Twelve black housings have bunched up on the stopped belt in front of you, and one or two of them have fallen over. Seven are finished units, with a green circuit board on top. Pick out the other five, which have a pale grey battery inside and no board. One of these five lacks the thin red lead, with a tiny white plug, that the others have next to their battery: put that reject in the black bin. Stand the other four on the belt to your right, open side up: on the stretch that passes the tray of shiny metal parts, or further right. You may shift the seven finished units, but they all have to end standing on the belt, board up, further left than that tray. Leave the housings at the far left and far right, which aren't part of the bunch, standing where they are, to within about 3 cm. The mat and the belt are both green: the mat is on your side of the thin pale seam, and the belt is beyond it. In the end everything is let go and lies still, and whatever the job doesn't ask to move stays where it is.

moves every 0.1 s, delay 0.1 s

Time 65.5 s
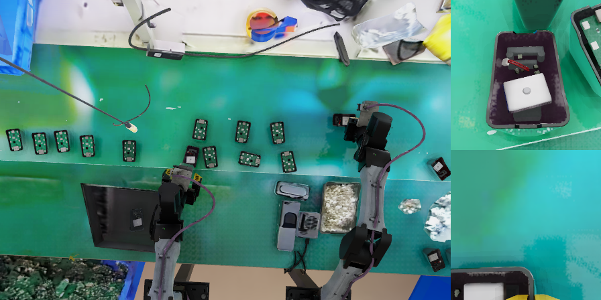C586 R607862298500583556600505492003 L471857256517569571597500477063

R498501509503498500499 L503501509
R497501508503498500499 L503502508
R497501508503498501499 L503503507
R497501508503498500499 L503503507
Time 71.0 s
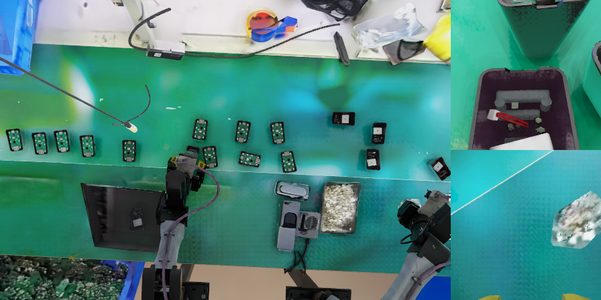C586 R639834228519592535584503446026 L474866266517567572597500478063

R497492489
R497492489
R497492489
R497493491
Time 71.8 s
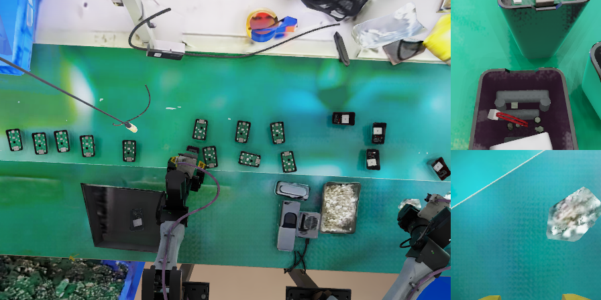C586 R638831226521591535584501446026 L474866266517567572597500478063

R500502499
hold
hold
L499501500500500500465
L500501500500500500465
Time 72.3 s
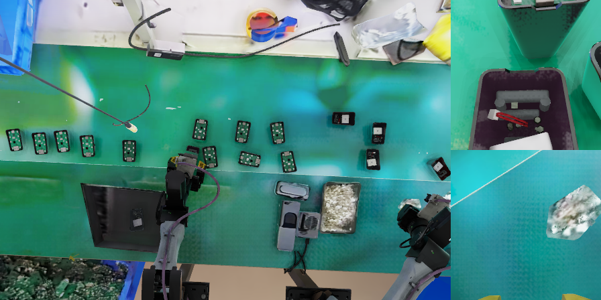C586 R638831226521591535584501446026 L474866266517567572597500478055

L500501500500500500481
L500501500500500500485
L500501500500500500485
L500500500500500500485
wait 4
L500495500
L500490500
L500473500
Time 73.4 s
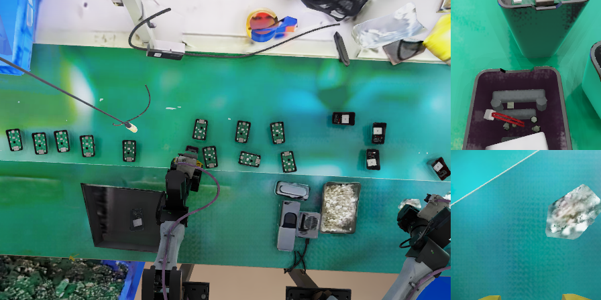C586 R638832226521591535584501446026 L474866266517567572597500478043

L500458502
L509440503501506499490
L518433502501510500490
L544452497498515500490
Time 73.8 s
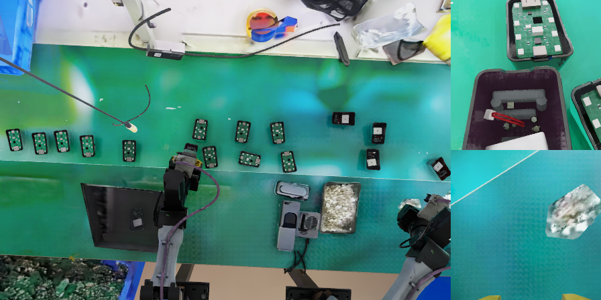C586 R638832226521591535584501446026 L475851268518565574597500477043

L566475493495517500490
L582499490493518500490
L582510492493515501490
L578514498494511501490
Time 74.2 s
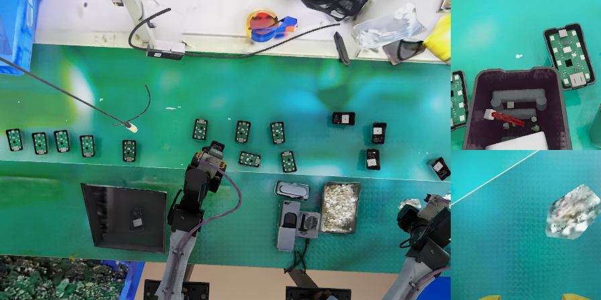C586 R638832226521591535584501446026 L497837267532563571591501458043

L575513503495509501490
L575508505497508501490
L576505507498508500490
L576505506498509500490
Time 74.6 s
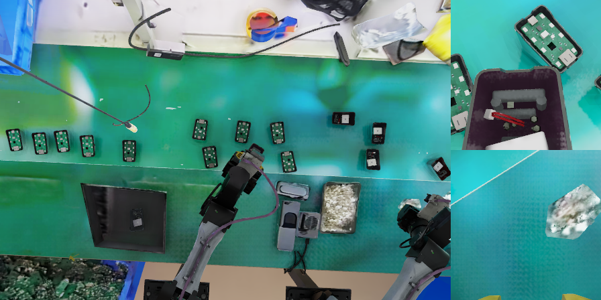C586 R638832226521591535584501446026 L525839266542566563583500444043

L577507506498509501490
L576510505498509502490
L577511504497509502490
L575517504497509502490
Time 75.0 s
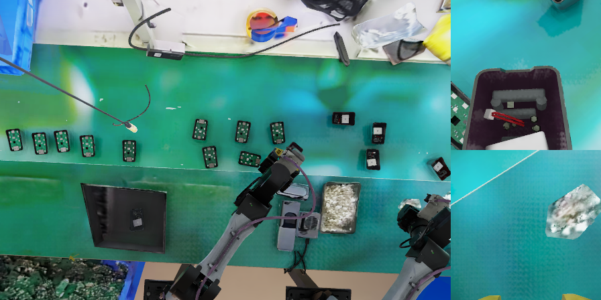C586 R638832226521591535584501446026 L553837267551564557575500433043

L573522505497510503490
L563536507496508503490
L555547510496507504490
L539557511495504505490
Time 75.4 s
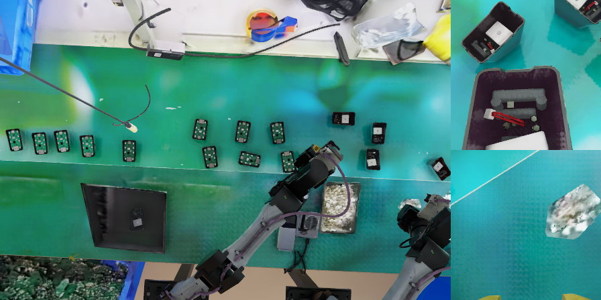C586 R638832226521591535584501446026 L578839269558563552567500425043

L529561513496502504490
L517557511496501504490
L512551511498500503490
L510542510
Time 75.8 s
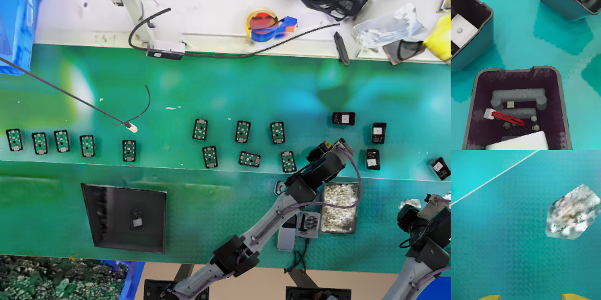C586 R638832226521591535584501446026 L588854272557566548565500424043

L510536510
L509529509
L508525507
L506519505
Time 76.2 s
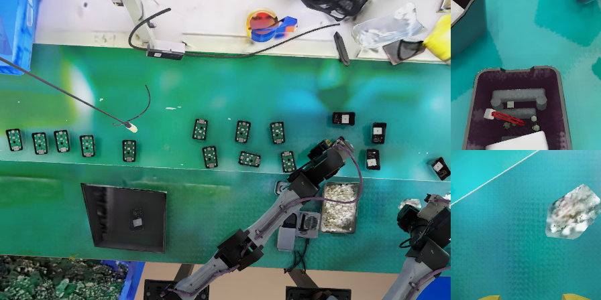C586 R638832226521591535584501446026 L590862274556567548565500424043

L505515504
L504513504
L503513503
L503513503
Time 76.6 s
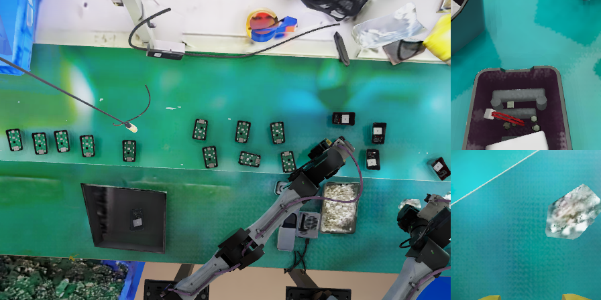C586 R638832226521591535584501446026 L590862274557567548565500424043

L503513503
L503514503
L503513503
L503513503
L503513503
L503513503
L503514503
L503514503
L503513503
L502511502
L502510502
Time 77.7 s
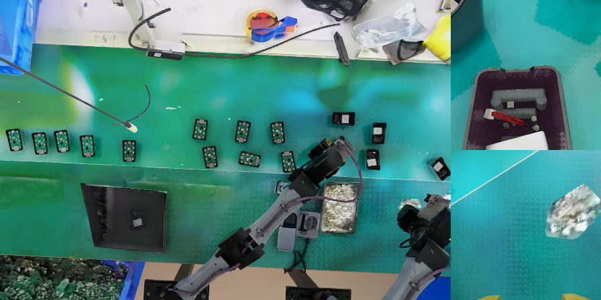C586 R638832226521591535584501446026 L590863275557567548565500424043

L502509502
L502509502
L502510502
L502510502
L502510502
L502510502
L502510502
L502510502
L502510502
L502511501
L501511501
L501511501
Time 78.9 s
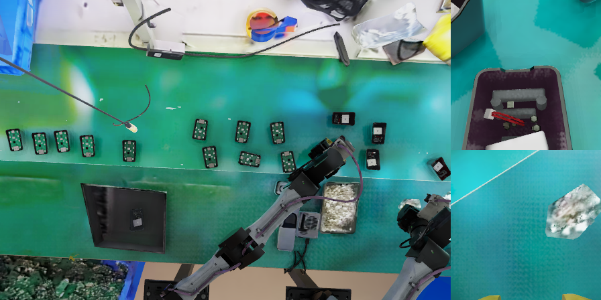C586 R638832226521591535584501446026 L591863275557567548565500424043

L501513501
L501514501
L501514501
L501515501
L501515501
L501516500
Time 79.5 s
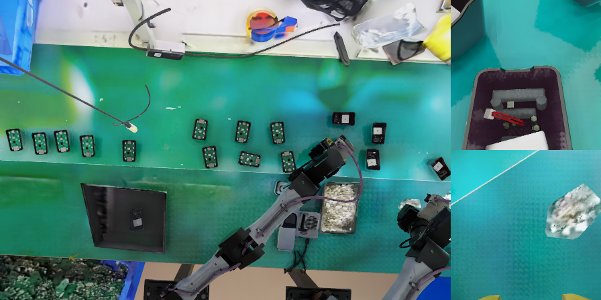C586 R638832226521591535584501446026 L591863275557566548565500424043

L500516501
L500515501
L500515500
L500515500
L501515500
L500516500
L500516501
L500516501
L500516500
L500516500
L500516500
L500516500
L500516500
L500515500
L499513500
L499508500
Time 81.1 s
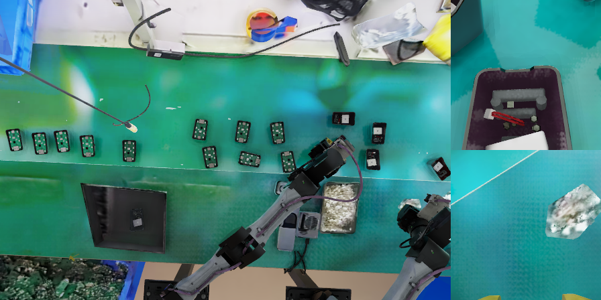C586 R638832226521591535584501446026 L591865275557566548565500424043

L500505500
L500505500
L500505500
L500505500
L500505500
L500505500499500500523
L500505500499500500523
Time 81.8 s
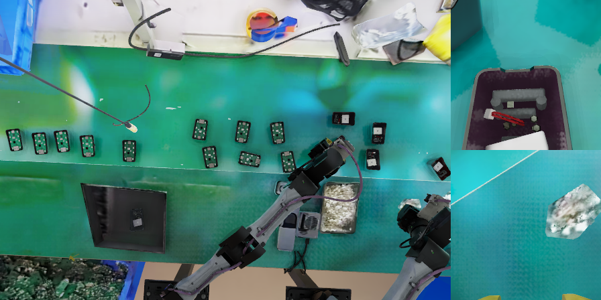C586 R638832226521591535584501446026 L591865275557567548565500424045

L500505500499500500517
L499505500
L499505500
L499505500
L499506500
L499506500
L497500499
L496496498
L492482494
L487468490
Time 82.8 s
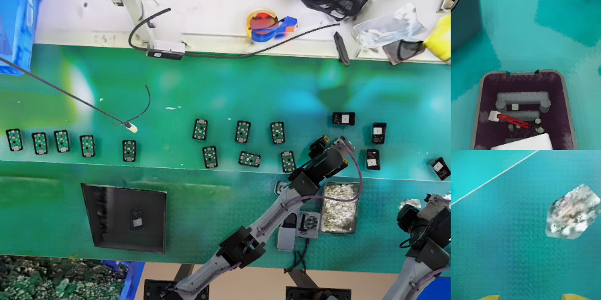C586 R638832226521591534584501446026 L591866275557567548565500424065

L480447483
L475423479
L471416475504500496500
L469422473504500496500
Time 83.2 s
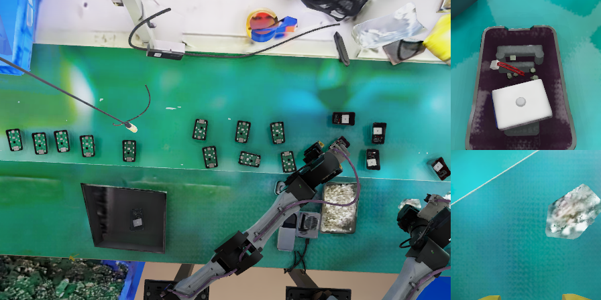C586 R638832226521591534584501446026 L585860269554570546565499424065

L469442474503500497500
L472459476
L476471480
L478474482
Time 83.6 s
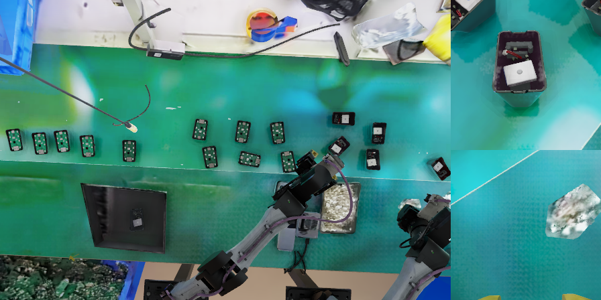C586 R638832226521591534584501446026 L576844261556568547565500424065

L484474488
L488473491502500497500
L492475495503500497500
L494480496502500498500
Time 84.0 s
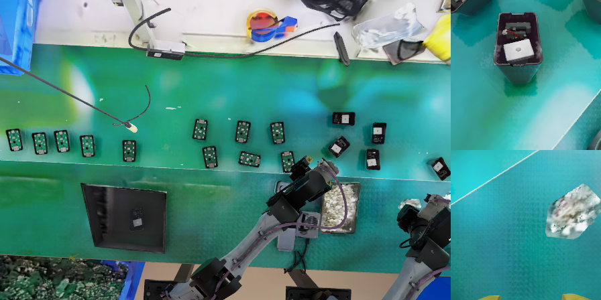C586 R638832226521591534584501446026 L572842258555569547565500424065

L495482497
L495483498
L495483498
L495483498
L495483498
L495483498
L495483498
L495483498
L495484498
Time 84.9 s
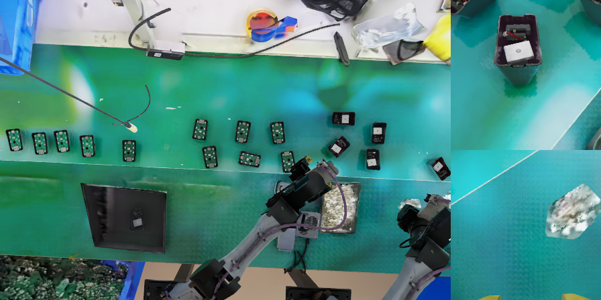C586 R638832226521591534584501446026 L572840257556568547565500424065

L496489498
L496495498
L496499498
L496499498
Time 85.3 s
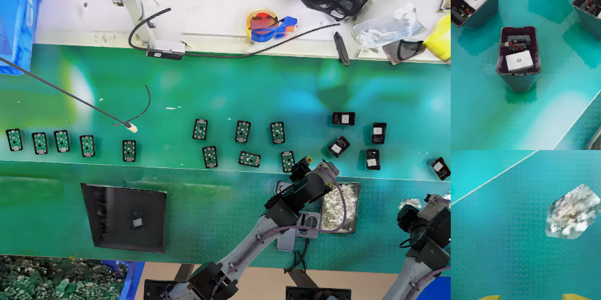C586 R638832226521591534584501446026 L572837257557567548565500424065

L496499498
L496499498
L496499498
L497499498
L498498498
L499499498
hold
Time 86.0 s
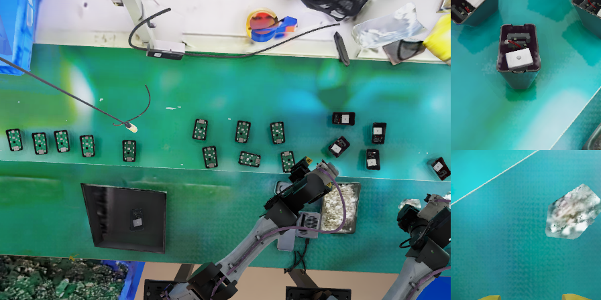C586 R638832226521591534584501446026 L571837257557567548565500424065

hold
hold
hold
hold
